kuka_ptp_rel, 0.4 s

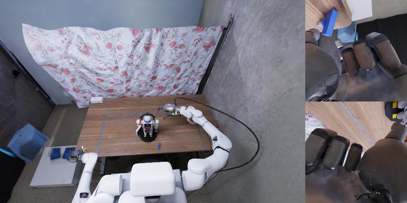R joints 1 -65 -65 -93 -9 26 20, 609 -130 235, 6 34 -94, -90 -39 -20, 85, tips -56 -108 237, -60 -208 243, -20 -140 138, -1 -142 133, 16 -149 128. L joints 82 39 -18 -116 -24 75 51, 355 658 62, 36 14 -92, -34 94 1, 34, tips -86 140 213, -86 189 218, -43 152 124, -25 150 119, -8 162 111. Camera -118 13 1284, 65 -4 -76, -6 -100 1

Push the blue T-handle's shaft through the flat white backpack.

R: GRIP(85.9)
L: PTP_REL {A1 -1.55, A2 -2.00, A3 1.58, A4 2.27, A5 6.09, A6 -1.42, A7 -3.87}
L: GRIP(33.8)
